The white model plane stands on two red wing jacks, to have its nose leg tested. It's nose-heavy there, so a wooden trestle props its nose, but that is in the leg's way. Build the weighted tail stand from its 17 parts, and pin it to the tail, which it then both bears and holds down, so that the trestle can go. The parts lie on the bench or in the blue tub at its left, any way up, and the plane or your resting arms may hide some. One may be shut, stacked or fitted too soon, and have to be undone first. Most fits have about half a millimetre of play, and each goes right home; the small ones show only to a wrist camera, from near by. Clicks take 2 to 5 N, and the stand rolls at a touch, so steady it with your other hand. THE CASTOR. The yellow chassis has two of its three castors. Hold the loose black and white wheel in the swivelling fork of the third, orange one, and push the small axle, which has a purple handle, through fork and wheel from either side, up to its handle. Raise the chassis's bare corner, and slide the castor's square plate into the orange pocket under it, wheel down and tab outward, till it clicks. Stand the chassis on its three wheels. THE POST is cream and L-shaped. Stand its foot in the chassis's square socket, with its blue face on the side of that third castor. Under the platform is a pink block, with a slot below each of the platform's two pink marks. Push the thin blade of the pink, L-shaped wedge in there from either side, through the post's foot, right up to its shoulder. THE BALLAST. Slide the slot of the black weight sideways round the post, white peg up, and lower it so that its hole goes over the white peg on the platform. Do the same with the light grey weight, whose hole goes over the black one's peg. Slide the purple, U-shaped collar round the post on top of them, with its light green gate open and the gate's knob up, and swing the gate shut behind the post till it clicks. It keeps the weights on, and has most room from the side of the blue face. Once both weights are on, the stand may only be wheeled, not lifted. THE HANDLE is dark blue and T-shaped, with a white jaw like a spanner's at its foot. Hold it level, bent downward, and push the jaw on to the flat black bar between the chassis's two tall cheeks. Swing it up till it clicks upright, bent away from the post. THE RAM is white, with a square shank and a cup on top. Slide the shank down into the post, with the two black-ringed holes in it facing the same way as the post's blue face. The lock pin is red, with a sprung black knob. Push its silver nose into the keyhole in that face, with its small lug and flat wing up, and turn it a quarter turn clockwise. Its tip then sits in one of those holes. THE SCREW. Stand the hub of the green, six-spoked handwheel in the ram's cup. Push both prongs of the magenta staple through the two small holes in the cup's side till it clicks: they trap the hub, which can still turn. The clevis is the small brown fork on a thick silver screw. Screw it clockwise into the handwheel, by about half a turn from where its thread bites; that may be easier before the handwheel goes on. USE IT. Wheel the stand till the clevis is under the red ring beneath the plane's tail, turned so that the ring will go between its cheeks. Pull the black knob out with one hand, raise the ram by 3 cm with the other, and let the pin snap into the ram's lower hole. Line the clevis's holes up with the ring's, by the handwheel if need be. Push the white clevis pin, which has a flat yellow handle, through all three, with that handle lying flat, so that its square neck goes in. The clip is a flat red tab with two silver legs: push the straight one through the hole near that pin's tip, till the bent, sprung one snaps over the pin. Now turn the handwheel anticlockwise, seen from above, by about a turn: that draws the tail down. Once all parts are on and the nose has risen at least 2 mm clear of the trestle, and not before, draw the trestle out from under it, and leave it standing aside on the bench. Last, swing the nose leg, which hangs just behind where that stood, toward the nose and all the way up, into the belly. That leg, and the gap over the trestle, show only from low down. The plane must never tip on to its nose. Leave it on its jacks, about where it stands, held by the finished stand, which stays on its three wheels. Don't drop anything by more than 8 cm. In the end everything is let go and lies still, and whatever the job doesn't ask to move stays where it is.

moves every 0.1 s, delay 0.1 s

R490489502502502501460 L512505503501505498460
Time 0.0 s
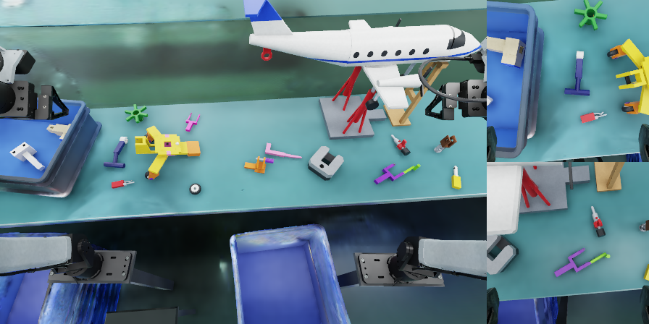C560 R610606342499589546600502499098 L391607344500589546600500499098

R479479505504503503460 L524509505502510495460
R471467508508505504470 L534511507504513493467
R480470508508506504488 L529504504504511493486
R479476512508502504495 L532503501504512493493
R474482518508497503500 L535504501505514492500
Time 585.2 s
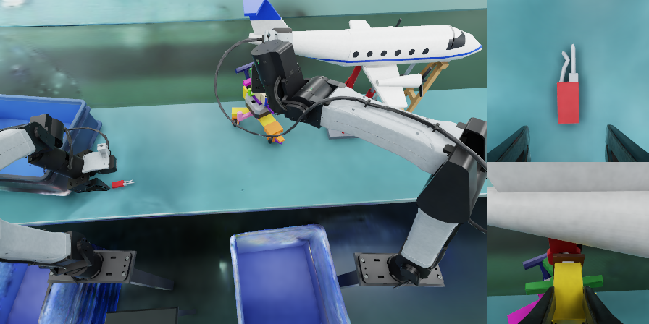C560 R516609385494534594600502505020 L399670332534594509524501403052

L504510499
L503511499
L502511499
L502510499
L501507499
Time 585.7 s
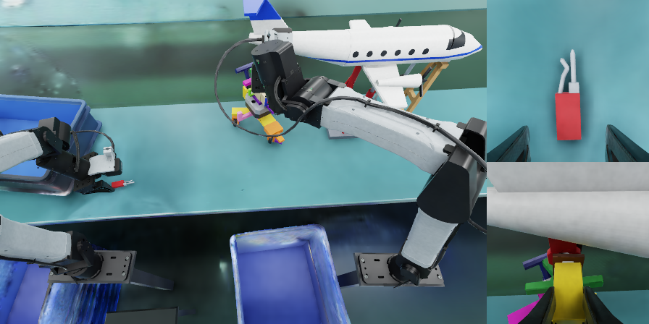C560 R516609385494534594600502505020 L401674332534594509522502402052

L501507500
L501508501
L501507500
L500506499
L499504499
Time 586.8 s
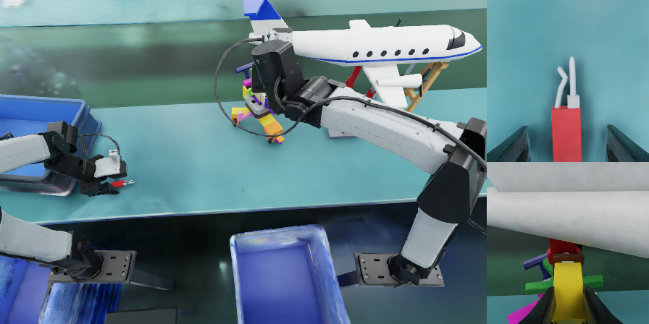C560 R516609385494534594600502505020 L403678332534594509523501403052

L498500500500499501476
L498500500500500501489
hold
hold
hold
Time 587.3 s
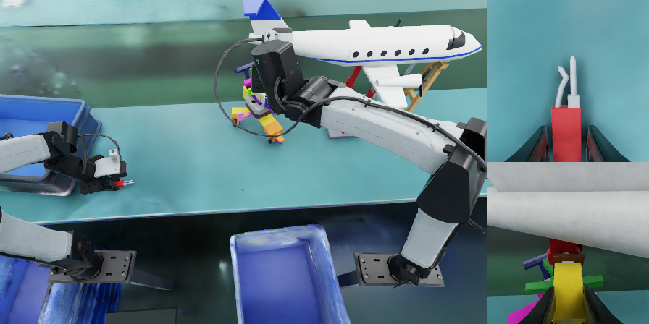C560 R516609385494534594600502505020 L403678332534594508523500403028

L499500500500500500480
L499500500500500500480
L499500500500500500491
L500500500500500500492
L500500500500500500492
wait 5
L505491505499497500490
L510483509499494500490
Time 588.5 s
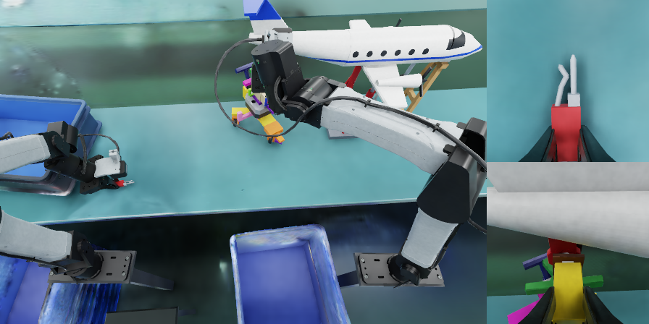C560 R516609385494534594600502505020 L403678332533594508523500403017

L520482521500491500490
L527482532503488499490
L530485535503486499490
L531489535502485499490
L533492534501485499490
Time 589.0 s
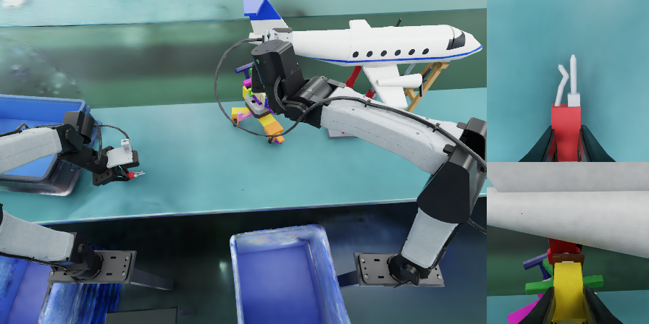C560 R516609385494534594600502505020 L412675339533594510531500405017

L530493531500486499490
L531492531500486499490
L532491534501486499490
L531491533501487499490
L531492533501487499490
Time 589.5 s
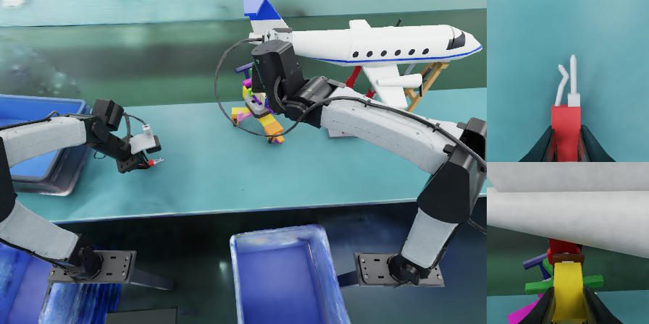C560 R516609385494534594600502505020 L425674349531594514542499409017

L532492534502487499490
L532492534502488499490
L528492531503490499490
L524494527503492499490
L520495524503493500490
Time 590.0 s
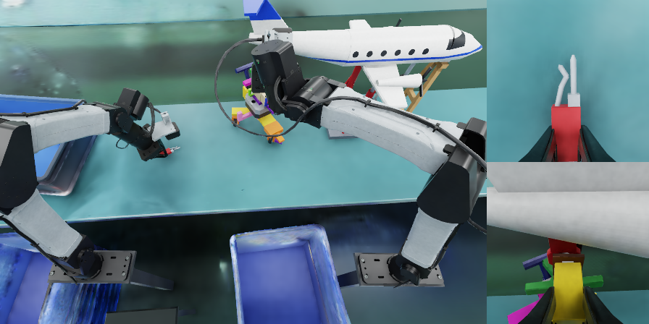C560 R516609385494534594600502505020 L437674359530594517552499415017

L516494520503495500490
L513497518503496500490
L510499516503498499490
L509501515503498499490
L507499512
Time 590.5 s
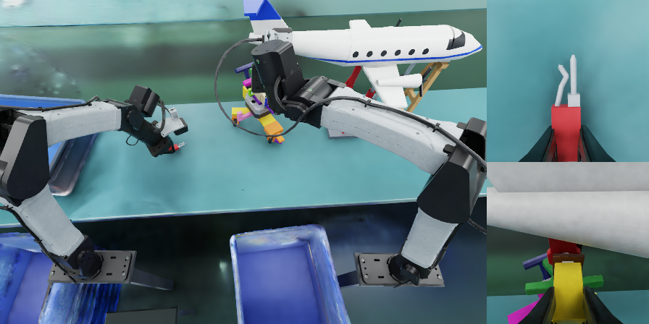C560 R516609385494534594600502505020 L441676363528594518556499417017

L508498512
L508499512
L507499511
L506498510
L506499509
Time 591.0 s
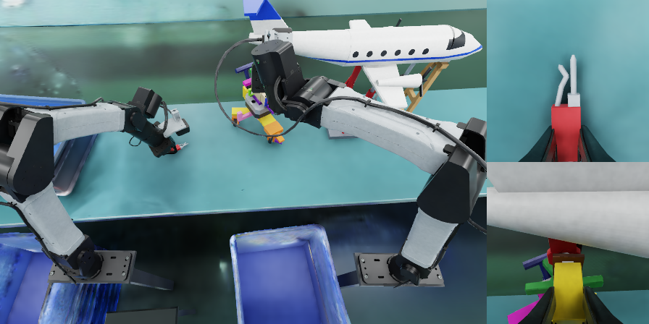C560 R516609385494534594600502505020 L442678364529594519556499417017

L506499509
L505498507
L504498506
L504498506
L505498506
L505498506
L504498506
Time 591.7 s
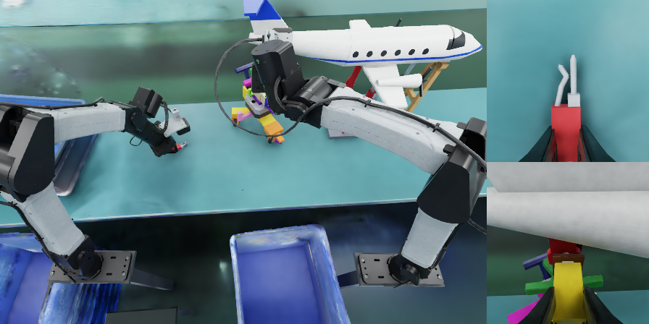C560 R516609385494534594600502505020 L443678365529594520557500418017

L502499505
L501499503
L501499502
hold
hold
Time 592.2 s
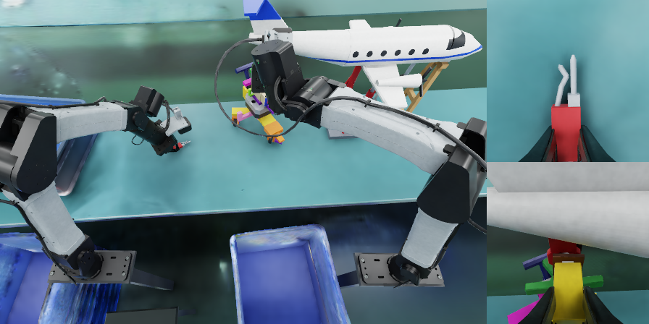C560 R516609385494534594600502505020 L444678366529594521557501418017

hold
hold
L500499501500500500514
L500499501500500500510
L500499500500500500506
hold
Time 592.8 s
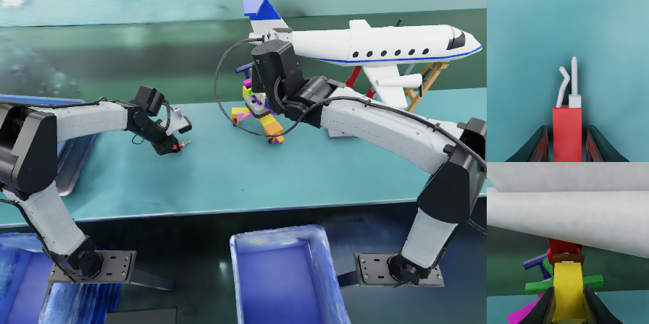C560 R516609385494534594600502505020 L444678367529593521557501418027

hold
hold
hold
L499500499500500500520
L499500499500500500520
L499500499500500500510
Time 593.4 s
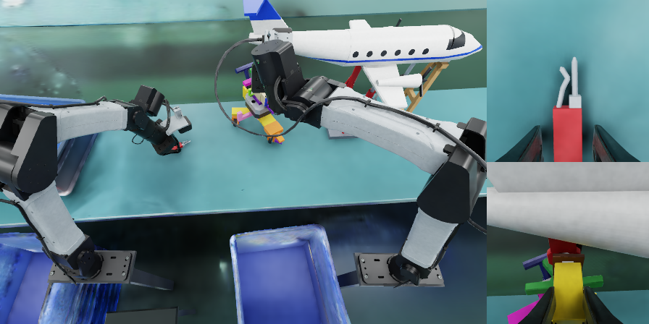C560 R516609385494534594600502505020 L444678367529593521557501418041

hold
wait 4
L500495502505501494500
L500490505510501487500
L500488499510501483500
L498488495509502482500
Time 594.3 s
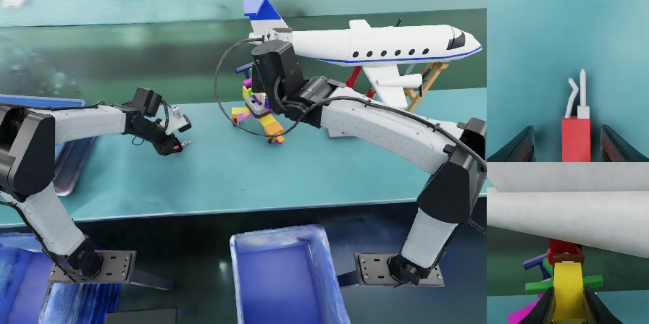C560 R516609385494534594600502505020 L444677369534589529557505418046

L500488493509503482500
L501489492509504481500
L501489490510505481500
L500489488510505481500
L501489487509505481500
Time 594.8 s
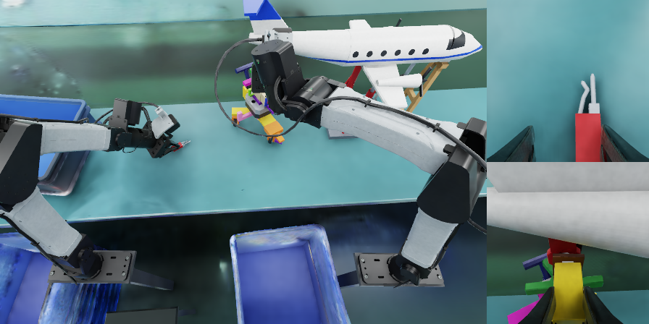C560 R516609385494534594600502505020 L443675370552573544559507419046

L501490488509505481500
L501492487508505481500
L500495485506504482500
L499502484502504484500
L499510483498503487500
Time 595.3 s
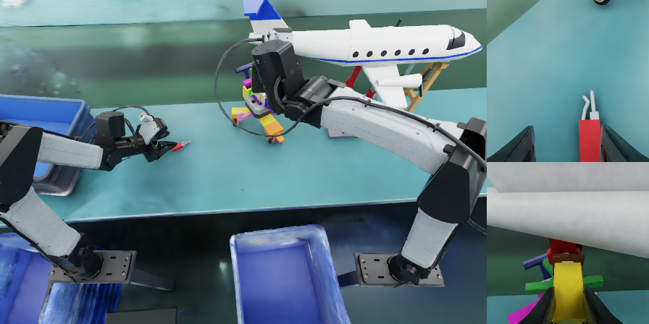C560 R516609385494534594600502505020 L442670370567549555558511419046

L500514484496503489500
L500512486496503490500
L500512487496503491500
L499513486495503491500
L500512487495503493500
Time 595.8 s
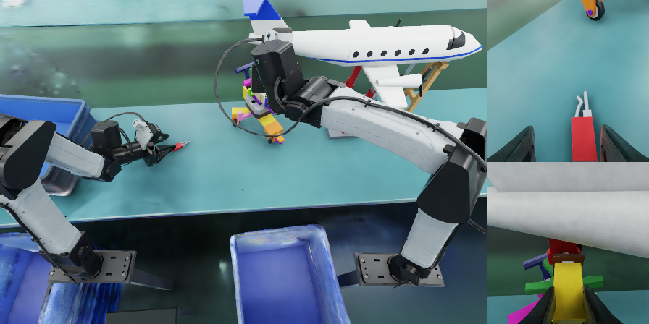C560 R516609385494534594600502505020 L441671368573539556558507419046

L500510488495502495500
L500507490496502497500
L500507491496502498500
L500506492496502498500
L499506493496502498500
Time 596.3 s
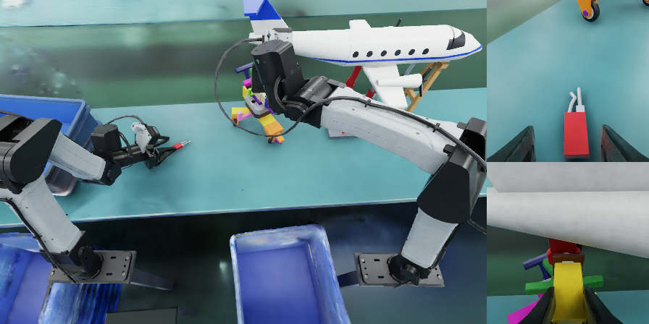C560 R516609385494534594600502505020 L441672366575536555558504418046

L499506494497501499500
L500504495
L500503497
hold
hold
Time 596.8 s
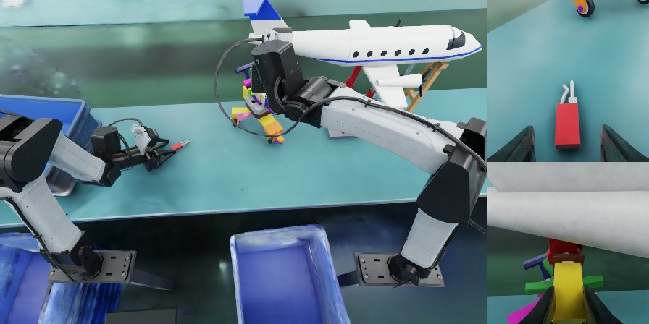C560 R516609385494534594600502505020 L441674365576537553557501418046

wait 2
L503502502
L506504502
L506504503500501501500
L507502506
L508501508
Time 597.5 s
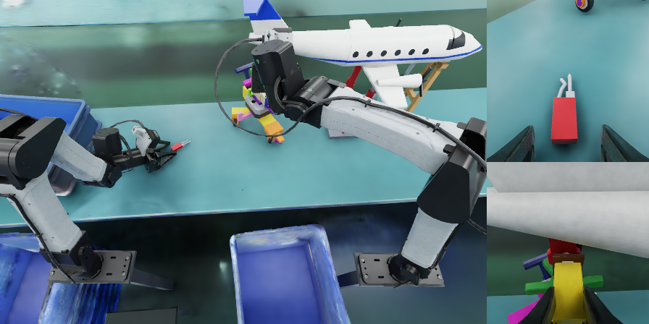C560 R516609385494534594600502505020 L441676364577538552557499418046

L508501510
L507499512503499501500
L507500511503499501500
L505499510
L503499509
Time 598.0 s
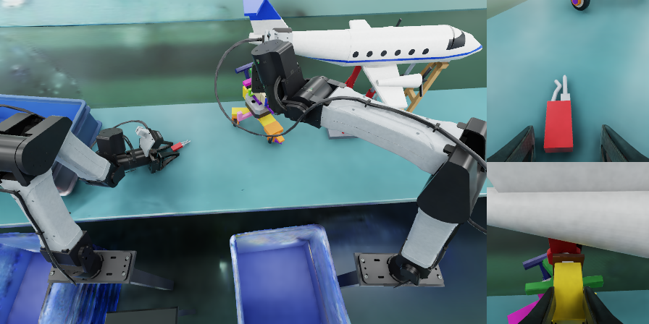C560 R516609385494534594600502505020 L443677364578538551555499416046

L503499508
L502499508
L502499508
L501499507501498501479
L501499505501498501479
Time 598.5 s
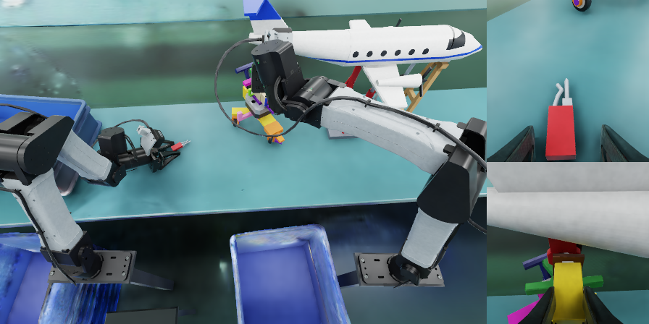C560 R516609385494534594600502505020 L444677366577538551556500417041

L501499503501499500490
hold
hold
hold
L500499500500501500483
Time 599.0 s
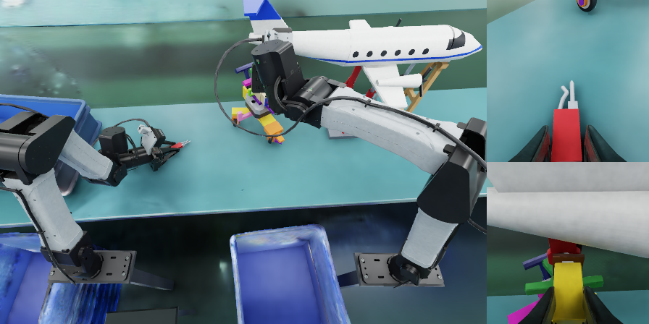C560 R516609385494534594600502505020 L444677367576538553557501418025

L500499500500501500483
L500499500500501500491
L500499500500500500492
L500500500500500500492
hold
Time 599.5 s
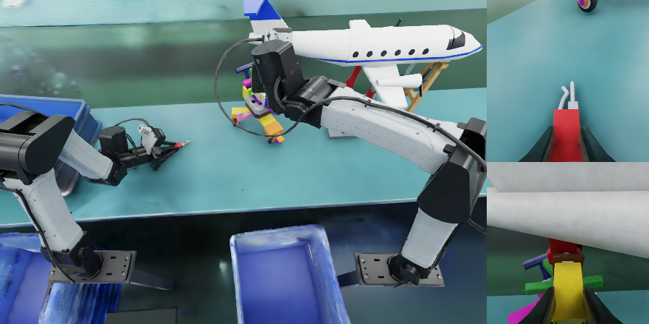C560 R516609385494534594600502505020 L444677367576538553557501418017

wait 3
L500488499499501500490
L500476498498501501490
L505459506507504503490
L511445518519507505490
L518443528528509506490
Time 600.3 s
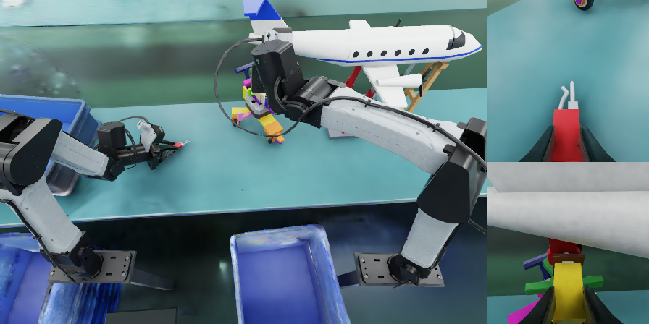C560 R516609385494534594600502505020 L444673367576542550556498417017

L521449528530510508490
L521459525528510509490
L521462524527509510490
L521463524527509510490
L522465523526509510490
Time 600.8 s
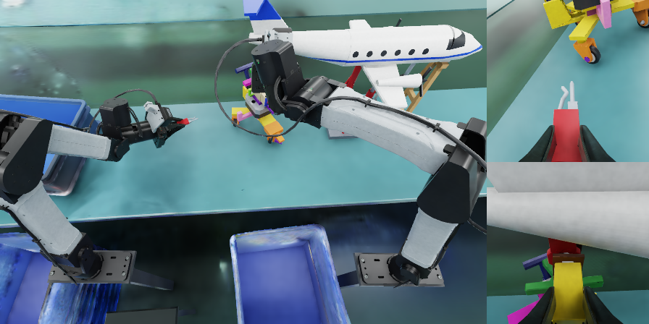C560 R516609385494534594600502505020 L453657377580533551543529414017

L522467521526508509490
L523470520526508509490
L523472518525507510490
L523471518525507510490
L524469516526507509490
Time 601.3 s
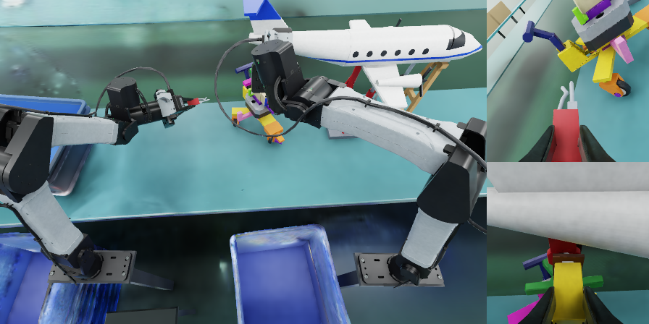C560 R516609385494534594600502505020 L463643386583525550528558424017

L524469516526506509490
L525470513525506509490
L525469513525506509490
L525467512526505508490
L525466511526505508490
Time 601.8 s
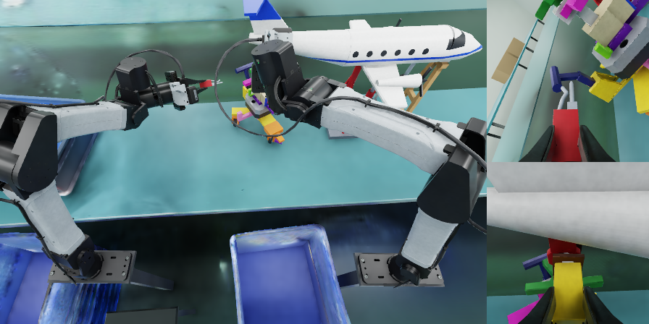C560 R516609385494534594600502505020 L474630391586517548515581444017

L525466508526504508490
L525465507526504508490
L525465506527504507490
L525465506527503507490
L527468505525503506490
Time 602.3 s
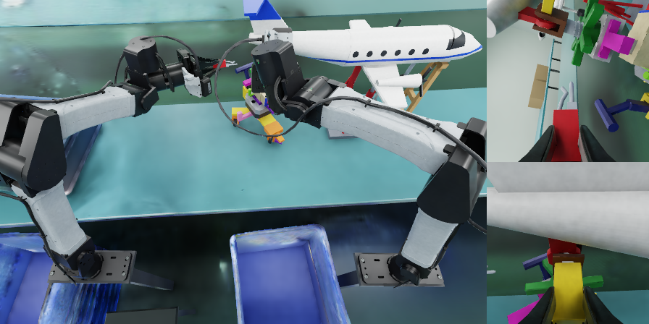C560 R516609385494534594600502505020 L485615393589509544504596472017

L528470505525502506490
L523481505518501504490
L517492505512500503490
L511500506506498502490
L509501507504498502490
